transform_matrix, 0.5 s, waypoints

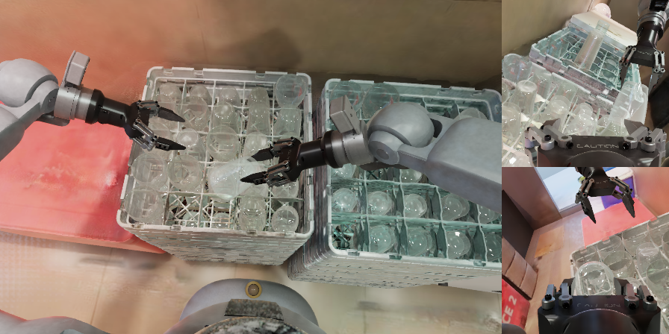R 362 31 965, -7 84 -54, 92 -15 -36, 57. L 435 176 960, 0 -87 -49, -89 -22 40, 94. Camera 124 6 1590, 36 3 -93, 8 -100 0
right matrix: 0.381 0.922 -0.070 0.362 0.523 -0.152 0.839 0.031 0.763 -0.356 -0.540 0.965; gripper: 0.057
left matrix: 0.459 -0.888 -0.001 0.435 -0.433 -0.222 -0.874 0.176 0.776 0.402 -0.487 0.960; gripper: 0.094

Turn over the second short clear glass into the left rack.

right matrix: 0.007 0.999 -0.031 0.321 0.920 0.005 0.392 0.102 0.392 -0.032 -0.920 0.959; gripper: 0.016
left matrix: 0.075 -0.997 -0.003 0.457 -0.874 -0.064 -0.481 0.236 0.479 0.038 -0.877 0.954; gripper: 0.095
